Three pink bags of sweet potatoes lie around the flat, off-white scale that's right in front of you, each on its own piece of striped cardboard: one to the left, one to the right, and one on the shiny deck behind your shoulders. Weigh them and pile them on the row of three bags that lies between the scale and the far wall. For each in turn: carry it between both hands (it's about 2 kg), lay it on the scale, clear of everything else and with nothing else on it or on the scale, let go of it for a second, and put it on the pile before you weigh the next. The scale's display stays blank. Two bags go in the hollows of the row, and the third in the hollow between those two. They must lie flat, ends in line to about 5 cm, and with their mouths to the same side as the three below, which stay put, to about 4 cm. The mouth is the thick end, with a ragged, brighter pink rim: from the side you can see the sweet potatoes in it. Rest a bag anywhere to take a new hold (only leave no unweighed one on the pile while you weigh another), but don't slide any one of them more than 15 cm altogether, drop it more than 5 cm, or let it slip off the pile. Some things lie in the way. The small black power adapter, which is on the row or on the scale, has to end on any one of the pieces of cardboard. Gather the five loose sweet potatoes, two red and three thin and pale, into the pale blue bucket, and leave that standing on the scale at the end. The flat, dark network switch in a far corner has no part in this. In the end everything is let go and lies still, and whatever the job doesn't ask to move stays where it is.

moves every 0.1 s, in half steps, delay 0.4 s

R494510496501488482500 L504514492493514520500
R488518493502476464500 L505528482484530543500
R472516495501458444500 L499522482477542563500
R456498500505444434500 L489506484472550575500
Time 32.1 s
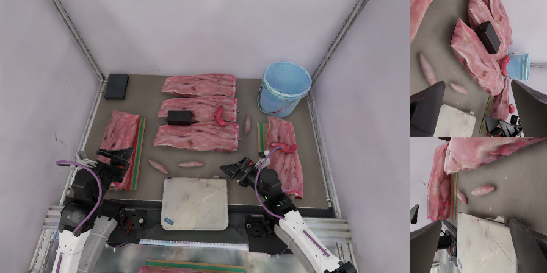C562 R523718330441531574550586503092 L430695335512536593539413529091

R440486505507430430500 L479486487472556577500
R438492503507426428500 L475482487472564579500
R444502503505424428491 L469486485470570578500
R448508500505422428491 L463488484470574576500
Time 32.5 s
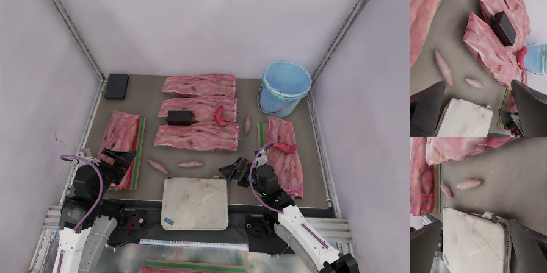C562 R522723329441545567564577505092 L430698333514546588556424532091

R454508502505422428486 L455486484467576572500
R458510504505422428492 L447486485467578568500
R462512504502420426488 L447480491469574562500
R466514502502420426493 L446478497471570553500
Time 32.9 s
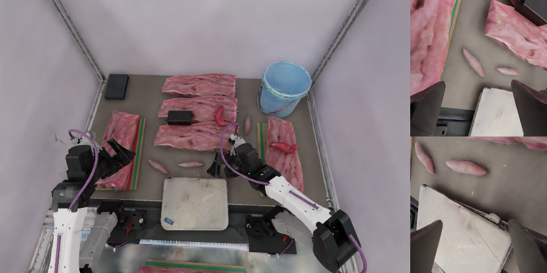C562 R511723331441569541581549533084 L424695334513567573588458522091

R470514501502418426489 L458478500478556541500
R474514501500418426493 L466480500483542529500
R478510503500418426491 L480486495491526518500
R480508505498418424500 L488488491497516512500
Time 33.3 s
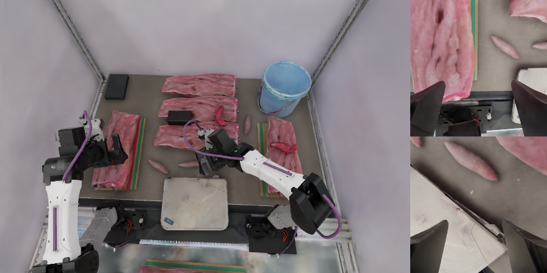C562 R502724334453585524576525560072 L417693334511580559599486500091

R486508507498416424500 L494488490500508508500
R492506506498414424500 L494486492502504504500
R490510508499420430500 L496486494
R486512509499424436500 L496486496
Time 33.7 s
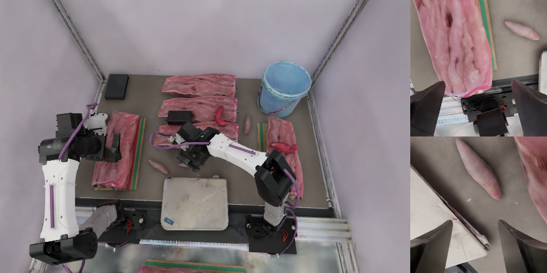C562 R493727338475596511552504585061 L413692336511587548598498482091

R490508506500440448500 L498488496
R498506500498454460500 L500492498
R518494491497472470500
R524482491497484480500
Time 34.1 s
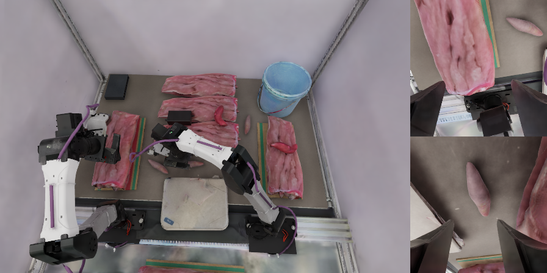C562 R484731343500600508515492598060 L412692335510587547598499480091

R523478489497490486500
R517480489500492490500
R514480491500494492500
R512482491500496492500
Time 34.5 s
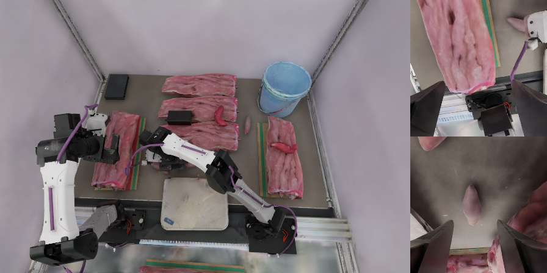C562 R480735345514599509493492599060 L412690335510587548598500479091

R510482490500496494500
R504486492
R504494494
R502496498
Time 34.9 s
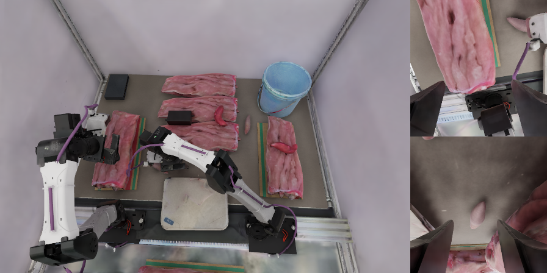C562 R482734345517598509491492599060 L412690335510587548598500479091

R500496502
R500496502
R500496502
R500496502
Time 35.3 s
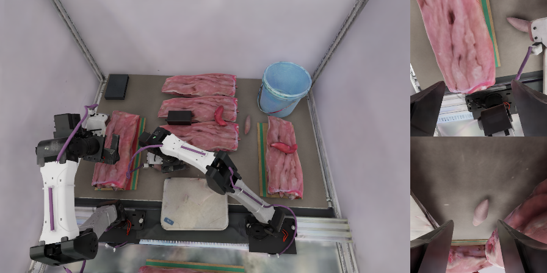C562 R482733344519598509489493599060 L412690335510587548598500479091

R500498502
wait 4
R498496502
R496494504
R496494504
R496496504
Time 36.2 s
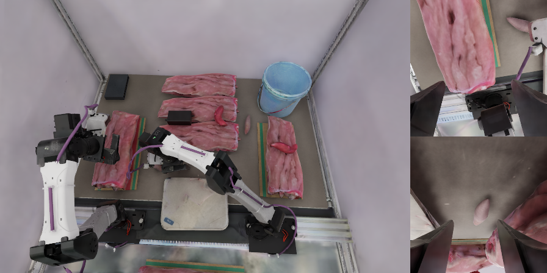C562 R483733343520598509489493599060 L412690335510587548598500479091

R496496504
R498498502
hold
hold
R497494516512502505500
